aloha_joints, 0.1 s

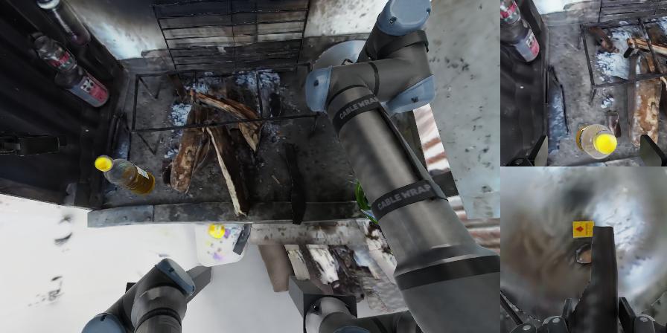R joints -79 -110 -88 -61 80 43, 688 -338 206, 21 -15 -97, -56 -83 1, 48. L joints -44 -60 -109 -82 70 45, 404 373 410, 47 -2 -88, -5 -100 0, 88. Camera 239 -52 813, 29 4 -95, 5 -100 -3
[-0.769, -1.043, -1.908, -1.426, 1.217, 0.786, 1.00, -1.384, -1.921, -1.539, -1.064, 1.388, 0.751, 0.55]

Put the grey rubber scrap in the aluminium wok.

[-0.769, -1.043, -1.908, -1.426, 1.217, 0.786, 1.00, -1.455, -2.133, -1.298, -1.079, 1.403, 0.673, 0.09]
